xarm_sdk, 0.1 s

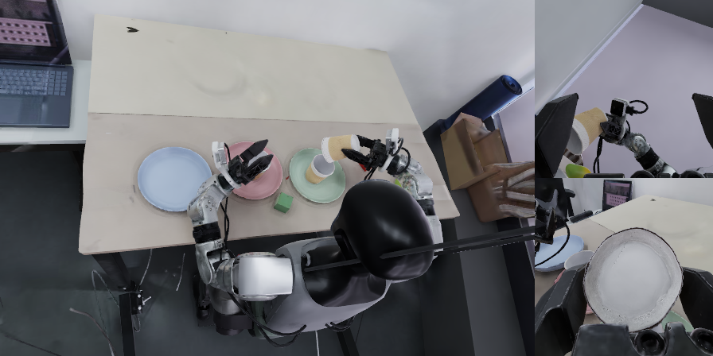R 319 -166 196, 53 83 -14, 82 -55 -17, 56. L 285 71 215, 33 -67 66, -80 17 57, 82. Camera -80 304 806, 42 -32 -85, -14 -95 29
right.set_servo_cartesian([319.3, -166.1, 195.7, -129.7, -77.1, 6.5])
right.set_gripper_position(580)
left.set_servo_cartesian([284.9, 71.2, 215.0, 40.8, -29.0, 55.2])
left.set_gripper_position(844)

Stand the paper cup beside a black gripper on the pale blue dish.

right.set_servo_cartesian([319.2, -132.5, 220.7, -67.0, -79.4, -52.7])
right.set_gripper_position(561)
left.set_servo_cartesian([282.0, 66.0, 215.7, 40.9, -28.5, 53.7])
left.set_gripper_position(845)
